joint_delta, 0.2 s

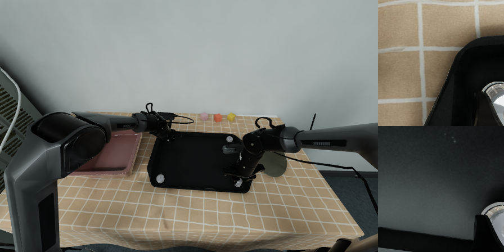R joints 26 99 -48 1 45 20, 238 -179 27, -4 0 -100, 10 -100 0, 29. L joints -24 122 -80 21 25 -35, 463 106 25, 49 -7 -87, -15 -99 0, 29. Camera -2 13 534, 73 -1 -68, -1 -100 0

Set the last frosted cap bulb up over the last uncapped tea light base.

R522450560459426550494 L511532414401613600494
